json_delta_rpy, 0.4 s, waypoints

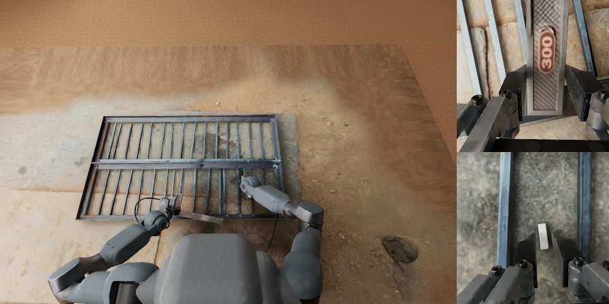R 531 -128 19, 36 3 -93, 9 -100 0, 17. L 358 267 110, 42 -10 -90, -20 -98 2, 34. Camera 57 -26 1459, 43 0 -90, -1 -100 0

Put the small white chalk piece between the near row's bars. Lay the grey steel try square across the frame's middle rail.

{"right": {"position": {"x": -0.1, "y": 1.7, "z": 0.5}, "grip": 0.21}, "left": {"position": {"x": 63.4, "y": -21.5, "z": 3.1}, "rotation": {"roll": -1.7, "pitch": -5.3, "yaw": 3.4}, "grip": 0.00}}
